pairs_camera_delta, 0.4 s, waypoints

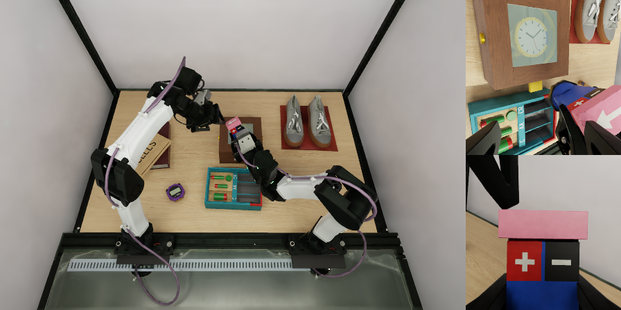R 19 -77 894, -41 -80 44, 87 -48 -6, 42. L -62 -106 871, 56 26 79, 83 -26 -50, 66. Camera 961, 1 -50 -86

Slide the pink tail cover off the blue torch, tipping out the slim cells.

R: position x=+38 y=+31 z=+12 rotation rx=-14.1 ry=-14.6 rz=-6.4 grip=-42 | L: position x=+45 y=+8 z=-15 rotation rx=+16.6 ry=+10.7 rz=+10.0 grip=+1
